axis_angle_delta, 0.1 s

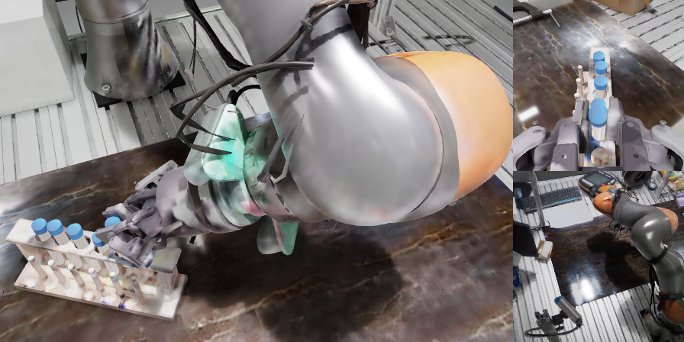R 504 -115 145, -48 -66 -58, -81 59 0, 19. Camera 866 -88 607, -60 27 -75, 41 91 0

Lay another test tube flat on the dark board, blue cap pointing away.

position: 0.0 0.0 1.5; rotation: -0.31 0.94 0.15 0.1; gripper: 0.0
